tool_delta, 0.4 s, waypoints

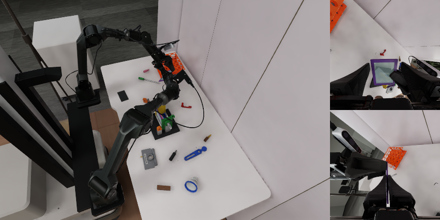R 24 750 851, -6 37 93, 59 76 -27, 4. L 20 751 895, 59 76 -27, 56 -63 -53, 79. Camera 959, 0 78 63, 100 0 0

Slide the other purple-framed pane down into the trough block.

R500500500500500500496 L500498482500500501501
